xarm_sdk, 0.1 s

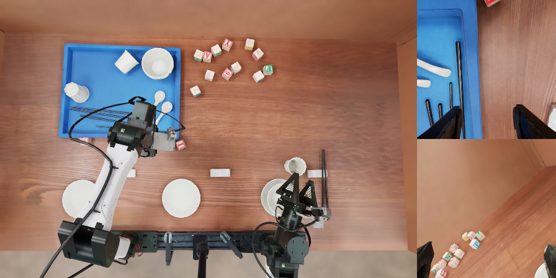R 234 -309 201, 94 -33 1, -25 -73 -63, 91. L 355 171 100, 4 0 -100, -100 4 -4, 39. Camera 296 -4 940, 8 -3 -100, 2 -100 3
right.set_servo_cartesian([234.3, -309.2, 200.9, -89.3, -50.6, -109.9])
right.set_gripper_position(850)
left.set_servo_cartesian([354.8, 171.4, 99.8, -177.8, -0.1, -92.2])
left.set_gripper_position(367)

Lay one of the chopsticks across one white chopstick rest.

right.set_servo_cartesian([234.3, -309.2, 200.9, -89.1, -50.6, -110.0])
left.set_servo_cartesian([375.9, 210.9, 113.2, -174.9, 1.4, -94.1])
left.set_gripper_position(375)
